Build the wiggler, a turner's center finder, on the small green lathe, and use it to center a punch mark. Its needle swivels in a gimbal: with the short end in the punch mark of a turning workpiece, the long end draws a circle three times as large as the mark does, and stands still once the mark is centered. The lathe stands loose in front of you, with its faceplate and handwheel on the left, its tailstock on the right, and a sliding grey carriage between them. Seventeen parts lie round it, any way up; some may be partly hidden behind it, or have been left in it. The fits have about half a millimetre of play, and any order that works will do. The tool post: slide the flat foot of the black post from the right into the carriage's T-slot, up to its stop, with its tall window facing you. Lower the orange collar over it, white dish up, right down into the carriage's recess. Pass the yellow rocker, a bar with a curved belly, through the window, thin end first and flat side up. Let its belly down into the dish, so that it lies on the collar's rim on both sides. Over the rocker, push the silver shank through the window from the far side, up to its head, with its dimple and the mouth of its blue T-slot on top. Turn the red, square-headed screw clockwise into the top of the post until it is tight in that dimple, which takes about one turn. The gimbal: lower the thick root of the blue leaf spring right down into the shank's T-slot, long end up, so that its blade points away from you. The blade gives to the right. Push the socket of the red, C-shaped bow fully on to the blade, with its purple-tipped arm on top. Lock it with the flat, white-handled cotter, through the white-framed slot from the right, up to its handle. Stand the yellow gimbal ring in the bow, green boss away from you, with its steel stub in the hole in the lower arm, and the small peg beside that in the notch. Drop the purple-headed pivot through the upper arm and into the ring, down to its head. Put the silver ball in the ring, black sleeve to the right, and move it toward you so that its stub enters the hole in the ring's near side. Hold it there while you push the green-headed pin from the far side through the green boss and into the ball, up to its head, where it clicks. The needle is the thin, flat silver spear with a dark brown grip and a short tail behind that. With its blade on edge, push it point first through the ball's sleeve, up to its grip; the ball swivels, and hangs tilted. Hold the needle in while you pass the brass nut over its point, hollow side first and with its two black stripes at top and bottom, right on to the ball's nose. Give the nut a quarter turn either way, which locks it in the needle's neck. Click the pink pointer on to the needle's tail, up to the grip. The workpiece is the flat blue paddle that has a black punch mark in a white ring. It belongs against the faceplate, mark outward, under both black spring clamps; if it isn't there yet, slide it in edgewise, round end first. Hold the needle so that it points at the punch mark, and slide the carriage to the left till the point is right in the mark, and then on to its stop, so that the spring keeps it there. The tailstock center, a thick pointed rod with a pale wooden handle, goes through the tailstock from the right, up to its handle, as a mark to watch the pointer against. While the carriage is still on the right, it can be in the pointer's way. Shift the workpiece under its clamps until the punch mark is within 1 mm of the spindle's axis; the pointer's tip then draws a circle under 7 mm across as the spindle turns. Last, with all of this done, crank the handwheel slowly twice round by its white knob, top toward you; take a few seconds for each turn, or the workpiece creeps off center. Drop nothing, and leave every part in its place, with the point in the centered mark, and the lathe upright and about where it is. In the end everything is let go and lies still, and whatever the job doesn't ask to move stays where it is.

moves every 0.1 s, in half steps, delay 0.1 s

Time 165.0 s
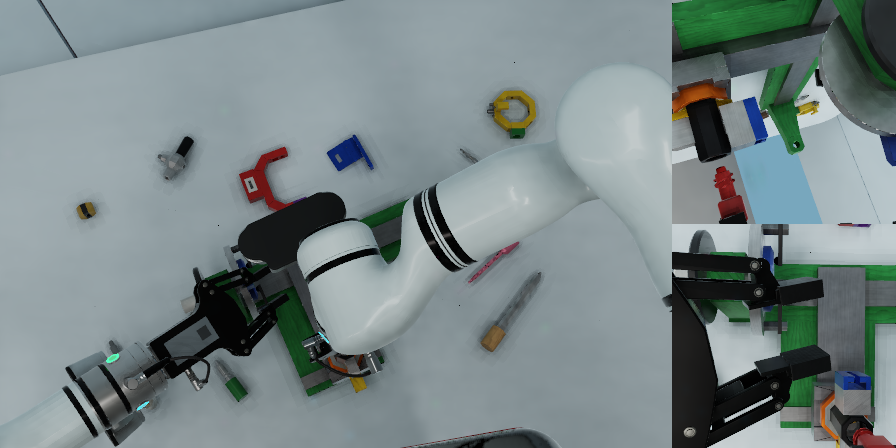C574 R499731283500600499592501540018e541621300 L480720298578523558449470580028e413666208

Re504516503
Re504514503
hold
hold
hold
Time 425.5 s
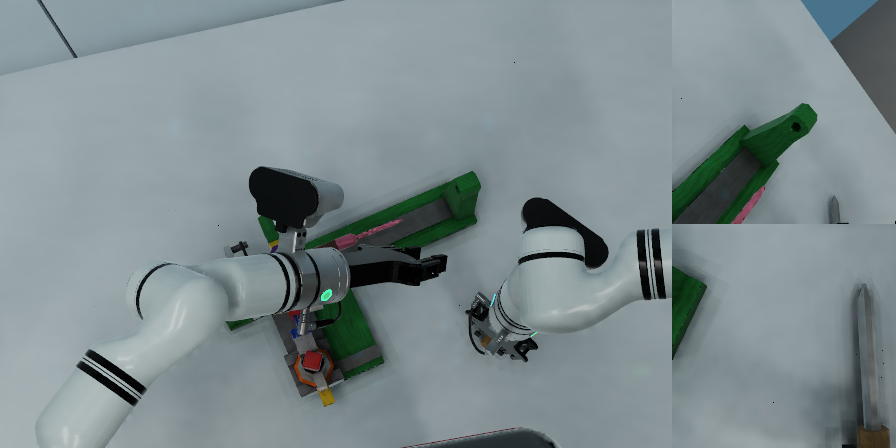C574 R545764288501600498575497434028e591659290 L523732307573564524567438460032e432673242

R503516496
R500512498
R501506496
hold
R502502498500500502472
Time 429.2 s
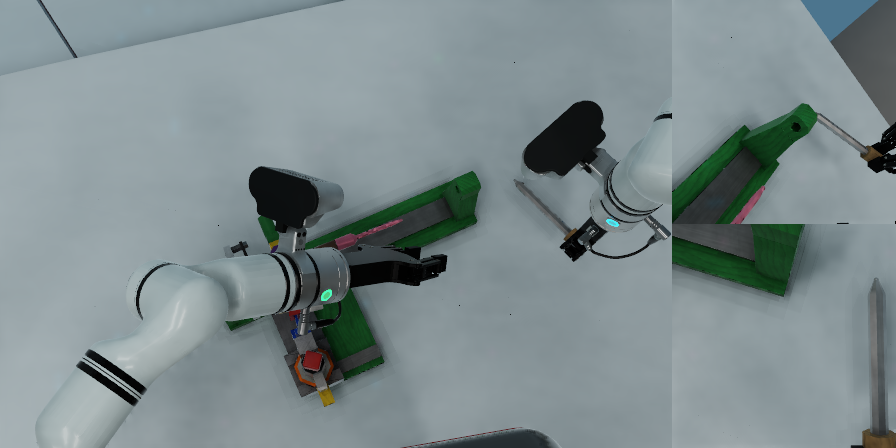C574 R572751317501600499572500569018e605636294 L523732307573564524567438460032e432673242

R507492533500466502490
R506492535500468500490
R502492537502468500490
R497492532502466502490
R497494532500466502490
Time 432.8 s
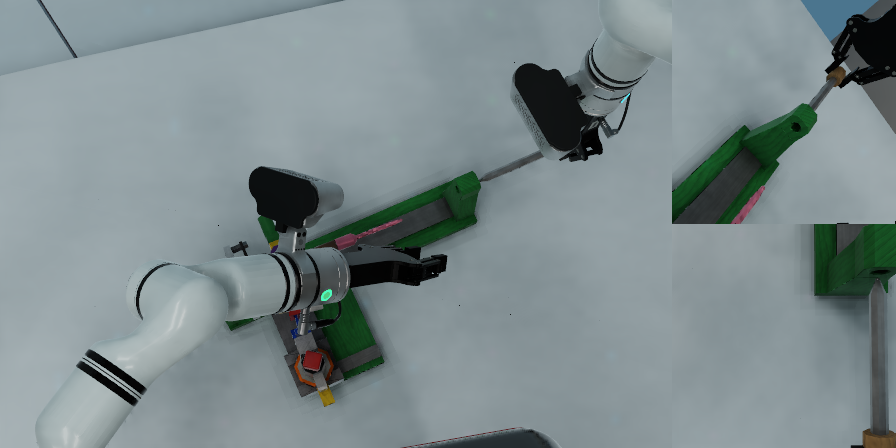C574 R566746346499600496461503592018e582641302 L523732307573564524567438460032e432673242

R492500497
R494500497
R496500497
R498498500
R496498499
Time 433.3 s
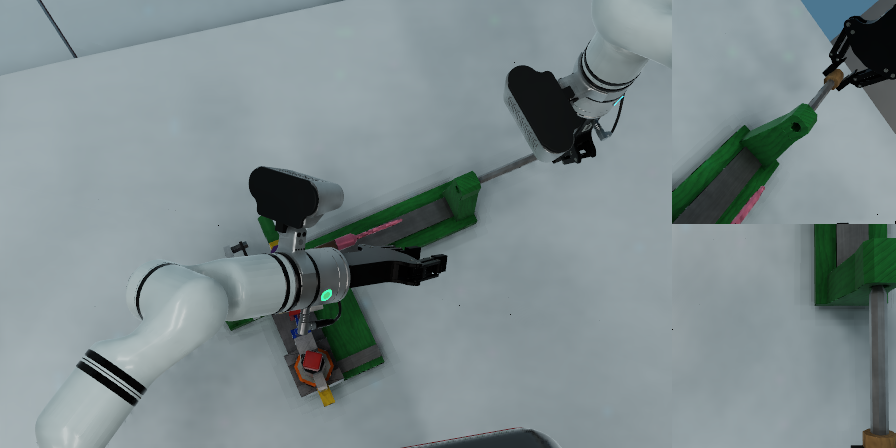C574 R564746345499600496461503592018e582641302 L523732307573564524567438460032e432673242

R494498499
R490500496
R488500496
R500500500
R500500500
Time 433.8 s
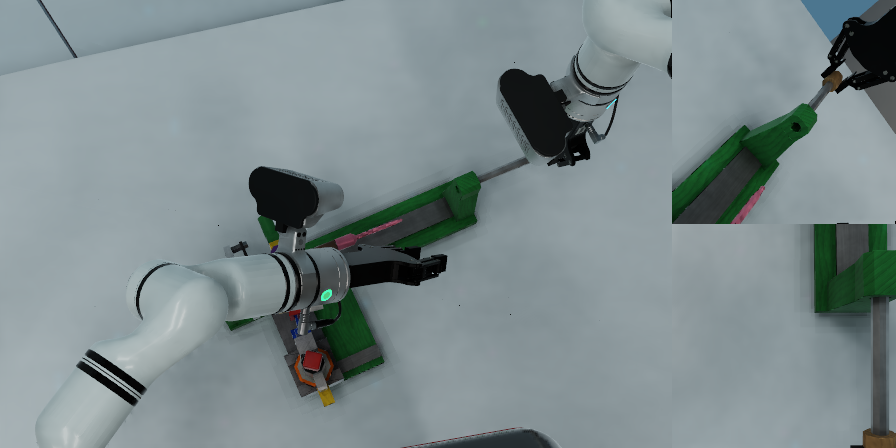C574 R562746344499600496461503592018e582641302 L523732307573564524567438460032e432673242

hold
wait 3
R500500500
hold
R498500498
R496500497
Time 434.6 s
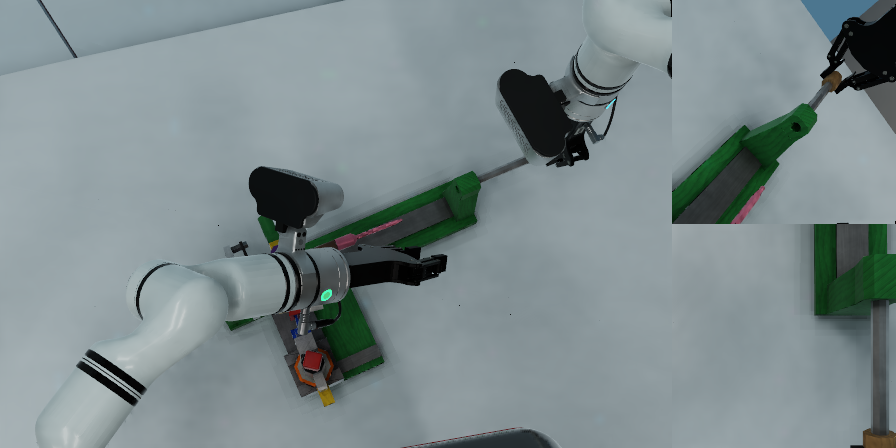C574 R562746344499600496461503592018e582641302 L523732307573564524567438460032e432673242

R492500497
R488500496
R485498495500502500490
R483498493
R488498496500498502490
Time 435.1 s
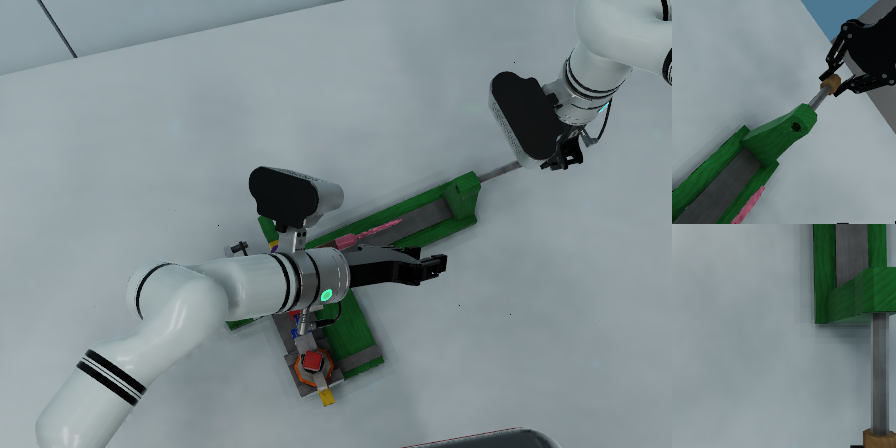C574 R560746343499600496462504593018e582640303 L523732307573564524567438460032e432673242

R488498498
R484500497500504502490
R484500497500504500490
R478500497502498500490
R475500492501492504490
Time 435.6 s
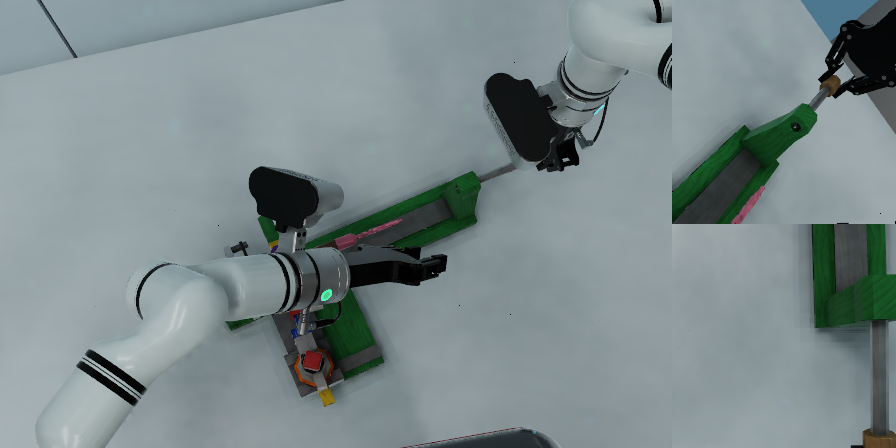C574 R560746342501600497463504593018e582640303 L523732307573564524567438460032e432673242

R500500500500500500490
R500500500500500500490
hold
hold
hold
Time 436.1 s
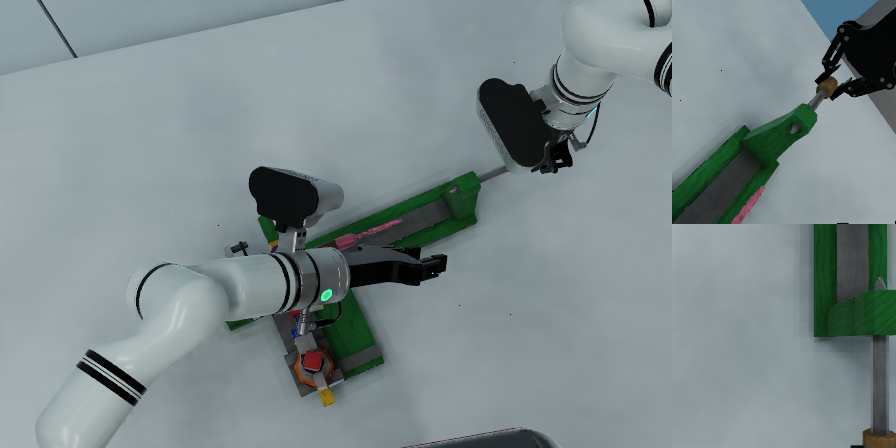C574 R557746342500600497461503592018e582640303 L523732307573564524567438460032e432673242

hold
R498500500
hold
R496500497
R494500497
R490498496499500504490
R487498494
R485498494
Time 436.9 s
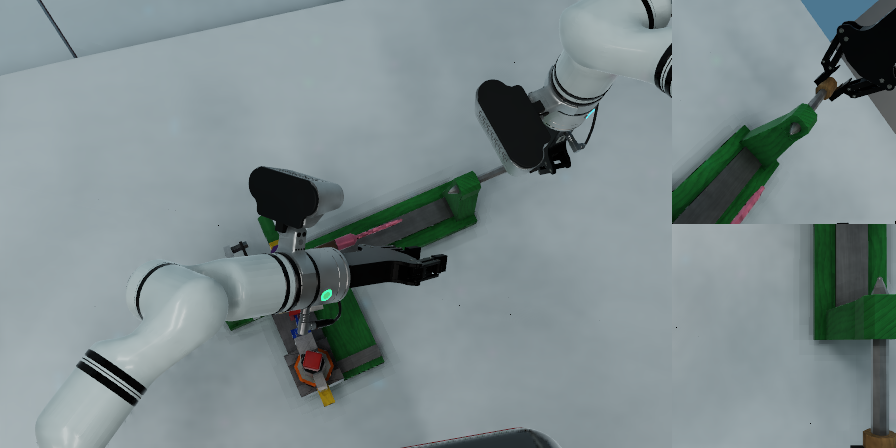C574 R557746342499600497461502592018e582640303 L523732307573564524567438460032e432673242

R479502493500500500490
R479502495500502498490
R477502494
R473500492499496504490
R500500500500500500490
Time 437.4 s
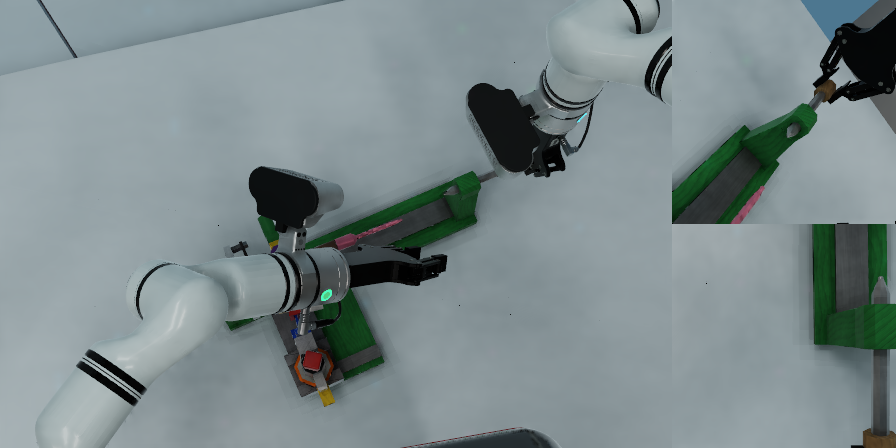C574 R555746341501600498461503592018e581640303 L523732307573564524567438460032e432673242

R500500500500500500490
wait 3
R498500500
R496500499
R494500497
R492500497
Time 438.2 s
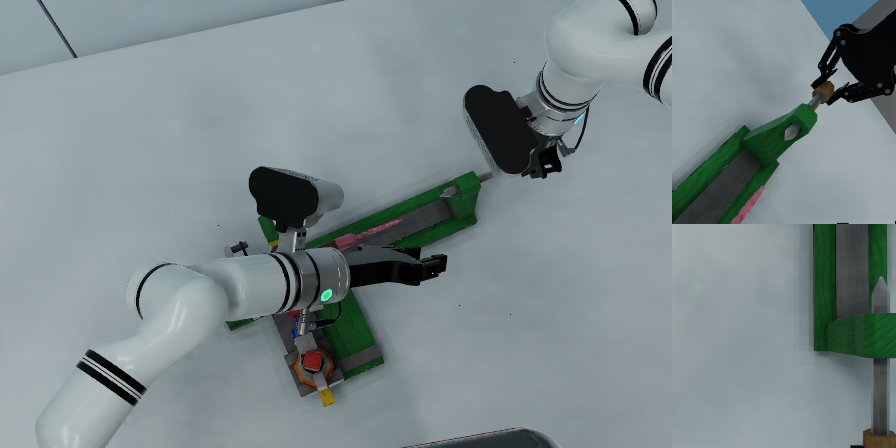C574 R554746341501600498461503592018e581640303 L523732307573564524567438460032e432673242

R489498494500498502490
R483496491497498506490
R486498496497500504490
R500500500500500500490
hold
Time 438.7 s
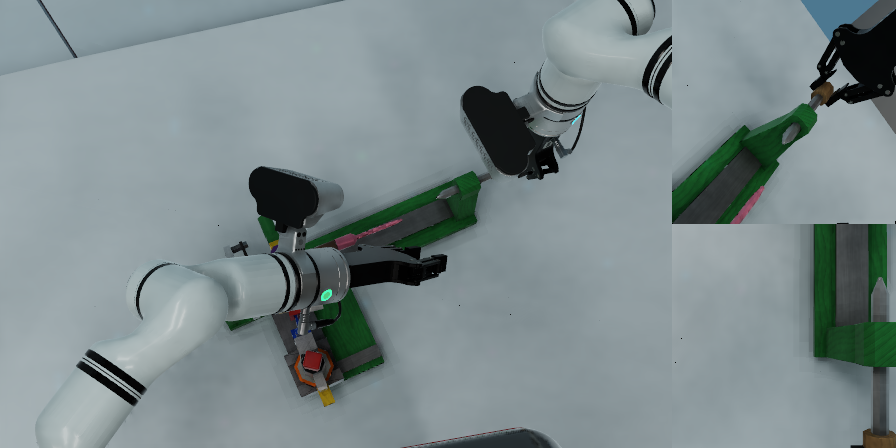C574 R553746340500600497460502592018e581639303 L523732307573564524567438460032e432673242

hold
hold
hold
R498500500
R496500497
R494500497
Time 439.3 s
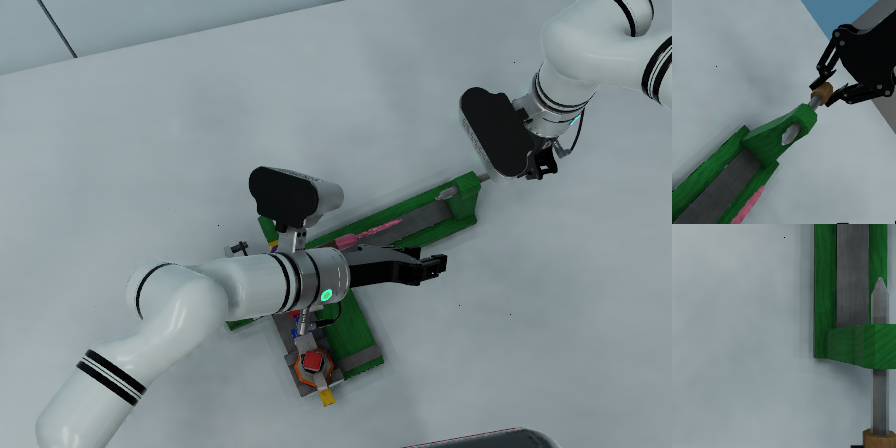C574 R553746340500600498460502592018e581639303 L523732307573564524567438460032e432673242

R494500497498500502490
R488498496
R485498494
R483500493
R479504491
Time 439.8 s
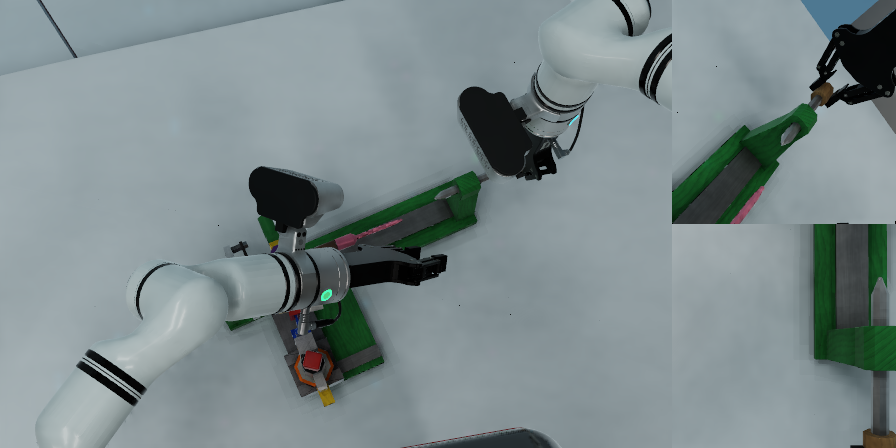C574 R552746340500600497461503592018e581639303 L523732307573564524567438460032e432673242

R479506491500500500490
R485504494
R500500500
R500500500500500500490
hold
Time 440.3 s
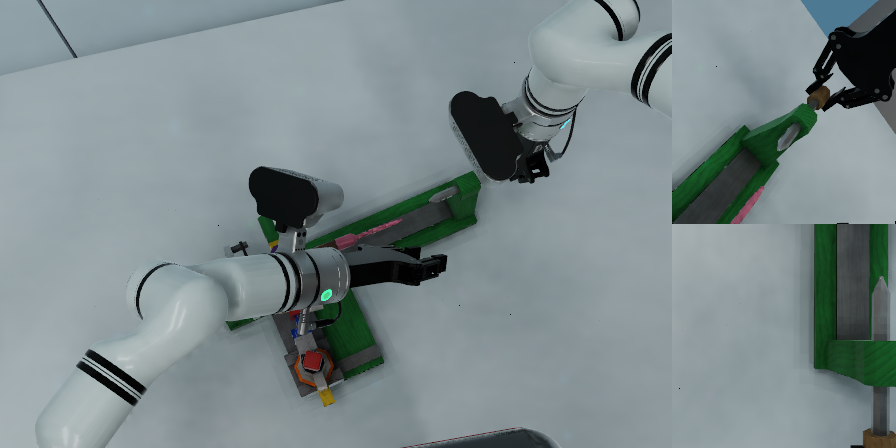C574 R551746339500600497461503592018e580640303 L523732307573564524567438460032e432673242

hold
hold
hold
R498500500
R496500497
R492500497
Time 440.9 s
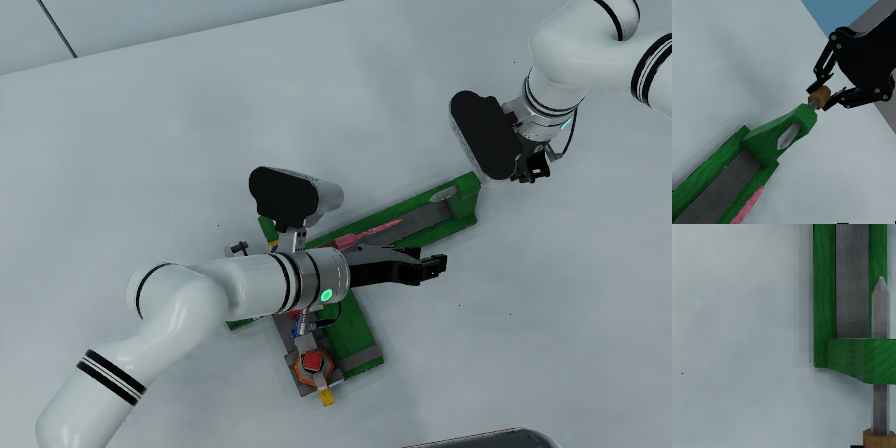C574 R551746339501600498461503592018e580639303 L523732307573564524567438460032e432673242

R492500497
R487500494
R485500494
R483500493
R483500493
